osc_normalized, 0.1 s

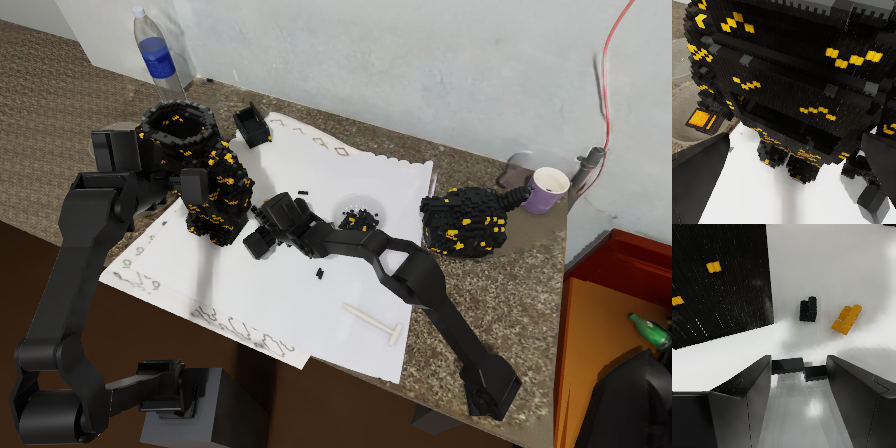R 426 172 30, 57 58 -58, 71 -70 0, 31. L 355 316 290, 77 1 -64, 1 -100 -1, 86. Camera -133 -1 861, 56 -1 -83, -1 -100 1

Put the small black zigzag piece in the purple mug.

[-0.009, -0.023, 0.035, 0.000, 0.000, 0.000, 0.45, 0.000, 0.000, 0.000, 0.000, 0.000, 0.000, -1.00]
